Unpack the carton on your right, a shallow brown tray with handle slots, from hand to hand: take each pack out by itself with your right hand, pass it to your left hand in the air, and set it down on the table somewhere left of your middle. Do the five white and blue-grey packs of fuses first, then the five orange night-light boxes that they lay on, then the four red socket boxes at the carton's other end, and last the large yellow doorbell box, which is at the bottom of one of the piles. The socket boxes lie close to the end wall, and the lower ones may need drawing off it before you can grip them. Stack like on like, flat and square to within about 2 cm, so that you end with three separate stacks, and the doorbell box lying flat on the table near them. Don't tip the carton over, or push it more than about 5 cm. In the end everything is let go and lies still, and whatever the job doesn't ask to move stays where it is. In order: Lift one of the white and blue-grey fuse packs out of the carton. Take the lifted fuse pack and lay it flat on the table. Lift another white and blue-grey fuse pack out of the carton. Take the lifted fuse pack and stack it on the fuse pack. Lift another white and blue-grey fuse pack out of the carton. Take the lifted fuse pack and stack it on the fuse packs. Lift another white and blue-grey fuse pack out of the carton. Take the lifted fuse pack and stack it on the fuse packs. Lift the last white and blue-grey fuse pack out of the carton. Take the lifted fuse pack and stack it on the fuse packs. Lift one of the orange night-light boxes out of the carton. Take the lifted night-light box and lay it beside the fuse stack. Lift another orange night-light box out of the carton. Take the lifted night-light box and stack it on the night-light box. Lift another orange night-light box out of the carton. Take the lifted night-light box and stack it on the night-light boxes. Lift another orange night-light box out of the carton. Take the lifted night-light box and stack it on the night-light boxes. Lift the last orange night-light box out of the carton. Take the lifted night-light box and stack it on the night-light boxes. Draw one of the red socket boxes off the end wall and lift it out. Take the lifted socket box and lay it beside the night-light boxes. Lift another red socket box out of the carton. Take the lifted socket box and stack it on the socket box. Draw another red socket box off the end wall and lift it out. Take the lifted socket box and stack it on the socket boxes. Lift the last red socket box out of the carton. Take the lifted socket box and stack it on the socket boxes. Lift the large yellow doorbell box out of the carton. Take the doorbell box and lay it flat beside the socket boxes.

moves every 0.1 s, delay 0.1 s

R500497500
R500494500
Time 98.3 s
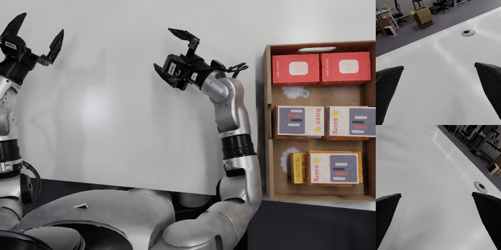C582 R462670306425532558546462580078e507654231 L408662315534527590588526459078e393652229

R502483499
R506474498
R519467491503500499500
R531466485504501498500
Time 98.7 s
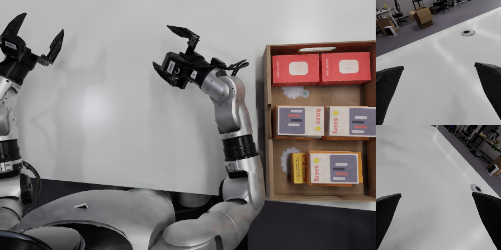C582 R463664305426533558546461580078e510653229 L408663315534527590588526459078e393652229

R549473477505501493500
R559479473505500488500
R567487469500501477500
R569489468496502469500
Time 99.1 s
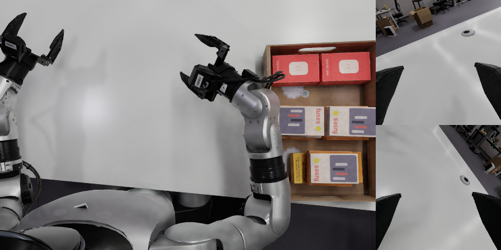C582 R480659297430540559541454579078e520647221 L408663315534527590588526459078e393652229

R571493467487504462500
R572495466481505460500
R574495466476506460500
R575497465473506461500
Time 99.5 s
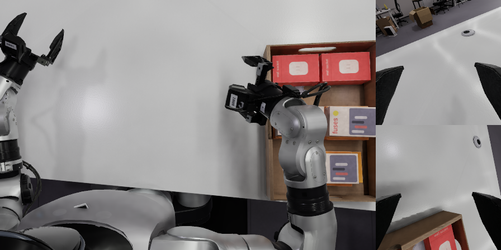C582 R505659283458577549520455587078e531632213 L408663315534527590588526459078e393652229

R574497466472505462500
R573499465472504464500
R560498473478503471500e500456504
R547500478483502477500e498461504
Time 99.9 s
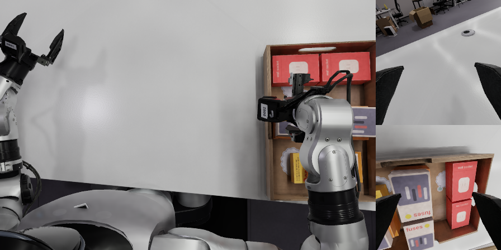C582 R529660270499598519506481598078e534616213 L408663315534527590588526459078e393652229

R527499488491502488500
R513499496497502496500
R507497500
R506497501
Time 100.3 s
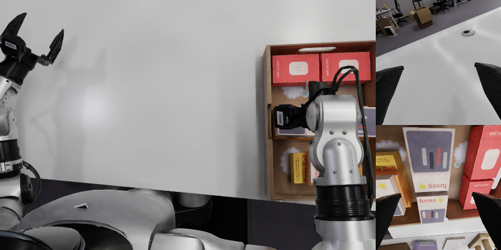C582 R538661265514599507504493600078e534608214 L408663315534527590588526459078e393652229

R505496502e499493501
R505496502e499493501
R505495502
R503495503
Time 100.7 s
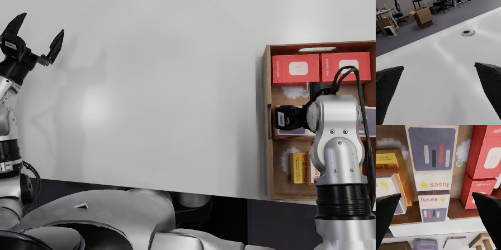C582 R539661264514599506504493600078e533606214 L408663315534527590588526459078e393652229

R503497501
hold
hold
hold
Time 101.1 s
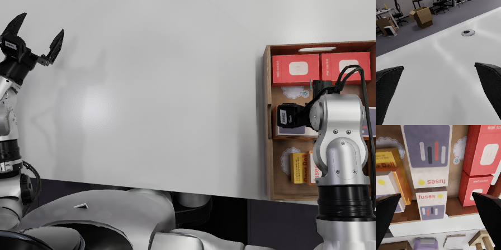C582 R540660265515599507506492599078e533606214 L408663315534527590588526459078e393652229

hold
hold
R501502500498500500500
R501504499497500501500
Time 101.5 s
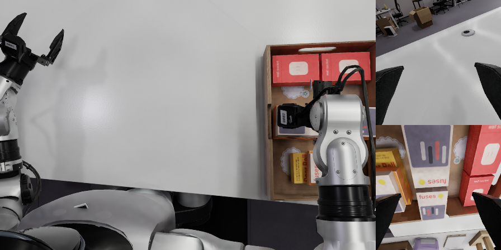C582 R540660265515599507506492600078e533606214 L408663315534527590588526459078e393652229

R502511495493501503500
R503518492490501505500
R505526489489501504500
R507534485488501502500
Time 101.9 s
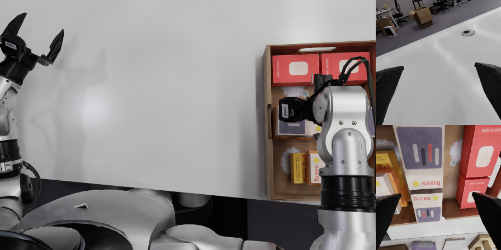C582 R539662266510599505506495600078e533607217 L408663315534527590588526459078e393652229

R506528491493501499500
R503523497497500499500
R502516498e500501503
R501511500e500497503
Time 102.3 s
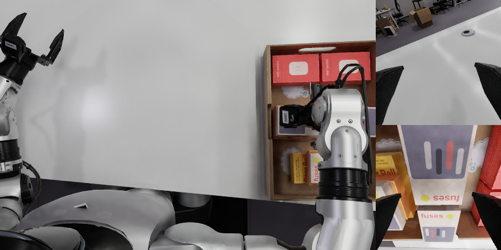C582 R541672263509600496506503600078e534613218 L408663315534527590588526459078e393652229

R500506498
R499504498
hold
hold
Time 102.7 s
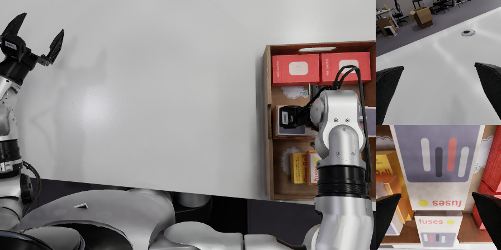C582 R541674263510599496506503600078e534613219 L408663315534527590588526459078e393652229

hold
hold
hold
hold
hold
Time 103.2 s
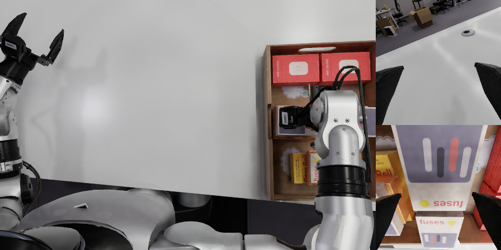C582 R541674263510599495506504600078e534613219 L408663315534527590588526459078e393652229

R500500501500500500461
R500500500500500500461
R500500500500500500474
R500501499500500500483
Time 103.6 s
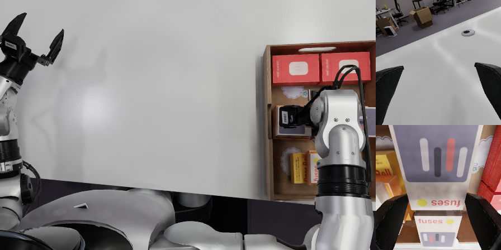C582 R541674263510599496506503600057e534613219 L408663315534527590588526459078e393652229

R500501499499500500483
R500501499499500500483
R500497500 L500496500
R499493501 L500492500
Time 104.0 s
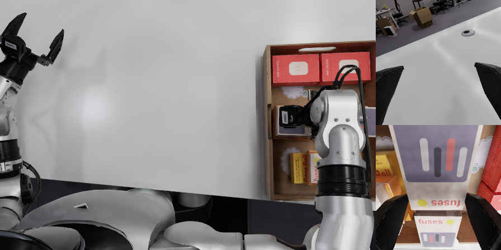C582 R541674263510599496506503600057e534612219 L408662315534527590588526459078e393652229

R491484511504500501490 L505479499500502502500
R484475521508499501490 L509468498501503503500
R466475542516498505490 L527467494502510508500
R454479556522498507490 L542474490502515513500
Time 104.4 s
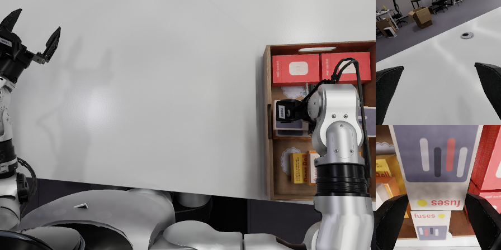C582 R538669267509600501506499600057e534612220 L410656315535528589585530457078e392650230

R443486564527497510490e496519524 L559486486502522519500
R442488563529497510490e493520525 L568495483502525523500
R438494550526496513490 L573501480502526526500
R437495541525496514490 L574503477502527526500
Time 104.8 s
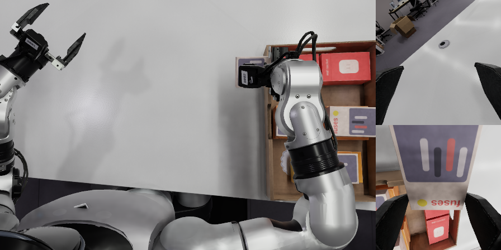C582 R517664290494595531504469595057e532619227 L429651309551535579563547438078e390647234

R440493529524497514490 L573504473502527526500
R440493522523497514490 L571506471502526526500
R452493515518498512490 L567507471503524525500
R463492512515498509490 L565509472502523524500
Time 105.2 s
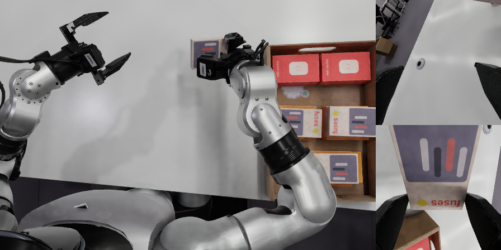C582 R495664300477582553509448585057e529628231 L454650300562549561523563426078e394641245

R479494507509498505490 L552513481501518520500
R488496504505498502490 L542515491501512515500
R494495503503499500490 L526519504500504509500
R495496502 L520516512500501505500
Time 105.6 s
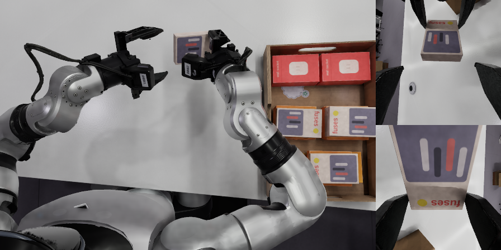C582 R489663302472575559512441580057e527632232 L471654293563562547491566425078e404636255

R495495502503499500490 L511511514
R495494502503498500490 L508505513
R495495502503498500490 L503500509503498500500
R496496502 L501497507503498499500
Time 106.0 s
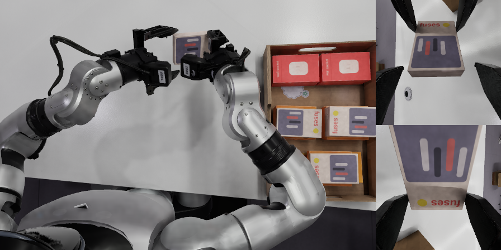C582 R488663302472575560512441580057e527632232 L475659295561564546488565425078e409636256

R497497501 L501494505
R498498501 L501495504
L501495504
L500495504
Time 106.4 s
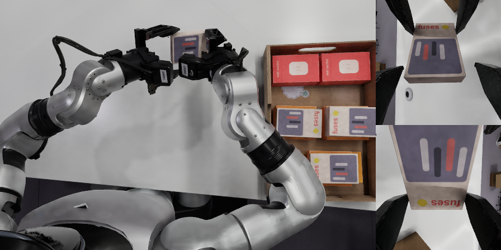C582 R488662303472574561511439579057e527632233 L476659296561564547489566425078e410636256

L500496504
L500497503
L500498502
hold
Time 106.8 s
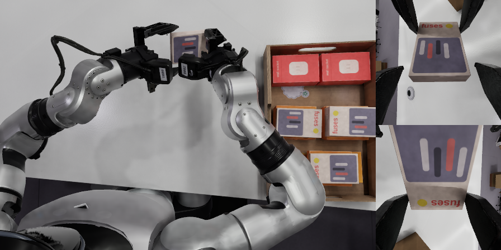C582 R487662303471574561511439579057e527632233 L476658297561563548490566426078e410636256

hold
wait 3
L500500500500500501461
L500500500500500500461
L500501500499500500474
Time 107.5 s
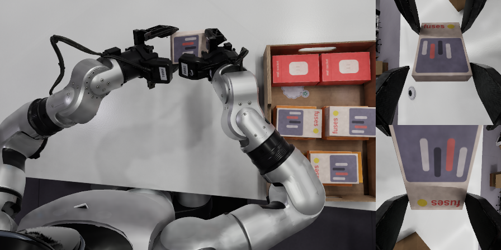C582 R488662303472574561511439579057e527632233 L476658297561563548490567426061e410636256

L500500500500500500483
L500501500500500500483
L500500500500500500483
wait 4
R501500499500500501522 L499500499
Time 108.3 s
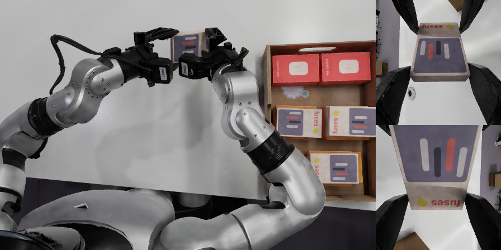C582 R488662303472574561511439578057e527632233 L476658297561563548490567426057e410636256

R501500499500500501522
R509502500500501501516 L493498499499499499490
R517503501 L486497499
R531504495498501501500 L471496503497493494490
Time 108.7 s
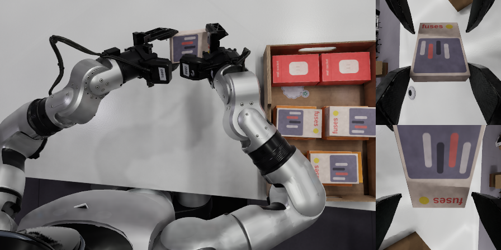C582 R489662303471574561511439579077e528632231 L475658297561563549490567426057e408636256

R541503489497501501500 L461496507495488490490
R553501479492502500500 L448496514492480484490
R560497474489502499500 L440493520492475481490
R566495470485503496500 L432495523491471479490
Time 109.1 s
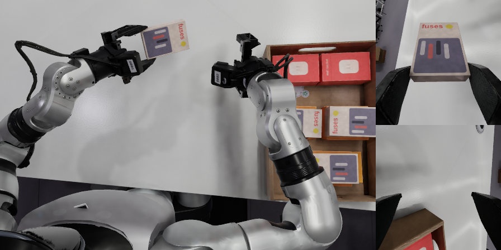C582 R505665296474580555512446584077e531627224 L460658300558559555512561422057e400640250

R567494469483503494500 L431495523491471478490
R569494467482503489500 L429505520491470477490
R572495464481504485500 L427515517490470477490
R574494462481504480500 L427530511490470478490
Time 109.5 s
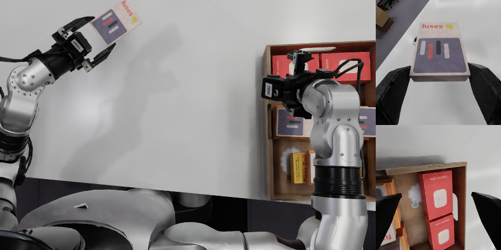C582 R528665284484592536509465593077e534618219 L437660306550553568554543427057e394646240

R575494460480504477500 L427536508491470478490
R571494461481505476500 L432542505492472479490
R568495461482505477500 L435542505492473480490
R553497468486505482500 L451534503494480485490
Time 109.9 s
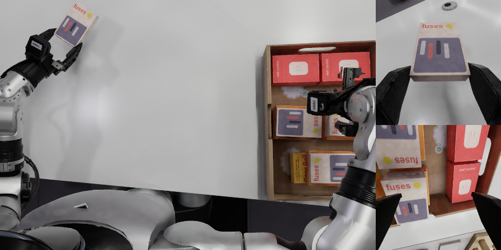C582 R552663272509598517506483598077e534613220 L414673310535552578585517450057e393651230

R539498475489504486500 L464527501495485488490
R521501484493503492500 L482515499498493494490
R511501491496502496500 L493508498499497497490
R506500494
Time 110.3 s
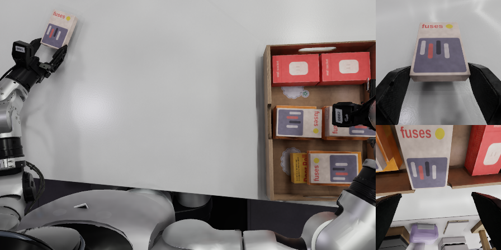C582 R564662265523597506506492600077e534612221 L403682311527553580594504466057e394652230

R504500496 L502500499
R504500496 L503501499
R504500496 L503500499
R503500497 L503500499
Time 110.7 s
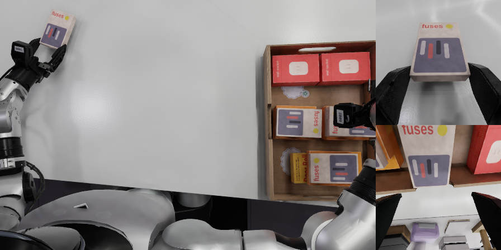C582 R564662264524597505507493600077e534612221 L402682311527552581594504466057e394652230

R502500498 L502500499
hold
hold
hold
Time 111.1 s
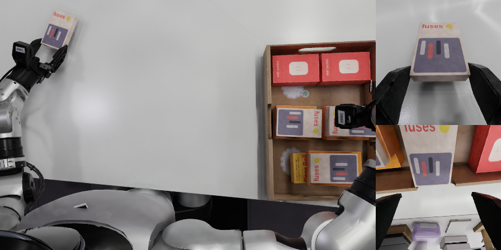C582 R565662264524597504507494600077e534612221 L403682311528552581594503466057e394652229

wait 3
R501501499499500500500 L500501499
R503502499498500499500 L500502500500500499490
R506507498495501497500 L500505500500499498490
R508513497492501496500 L499509500499499497490
R508520496492501496500 L500512500499499497490
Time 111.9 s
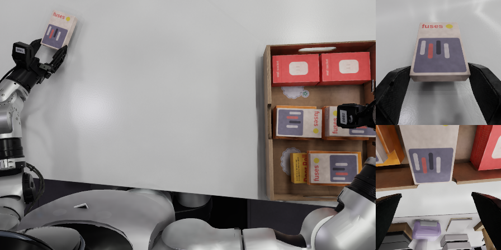C582 R567663264526596502508496600077e533613223 L403683310528552581594503466057e394652229

R507523496493501496500 L500514500
R504522497496500497500 L501512501
R501520500 L501510502
R500514501 L502508502
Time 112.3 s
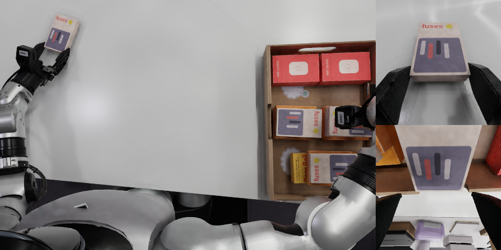C582 R569670262530595495509503600077e533617226 L402687310528552581594500467057e395653230

R499511501 L503505501
R499506501 L502504501
R498503501 L502503500
R498502501 L502503500
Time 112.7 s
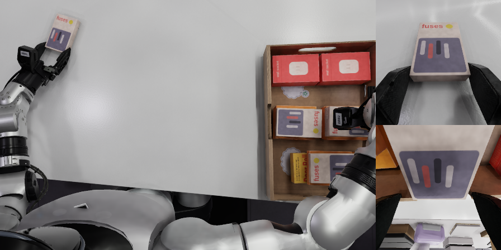C582 R569673262531595495509503600077e533618226 L402688311528551581594500467057e396653230

R498502501 L502503500
R498502501 L502503500
R499501501 L502503499
L502503499
